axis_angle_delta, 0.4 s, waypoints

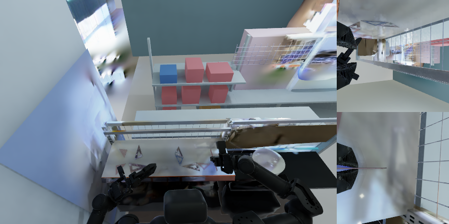R 465 -260 28, 58 4 -82, 8 -100 1, 4. L 366 141 124, 57 -82 0, 0 0 100, 26. Camera -51 34 1037, 70 2 -72, 0 -100 -3

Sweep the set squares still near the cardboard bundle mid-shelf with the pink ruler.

right position: -0.4 6.9 -0.4; rotation: 0.51 0.60 -0.61 0.6; gripper: 0.0
left position: 0.0 -0.1 0.1; rotation: -0.48 0.69 0.54 0.2; gripper: 2.6
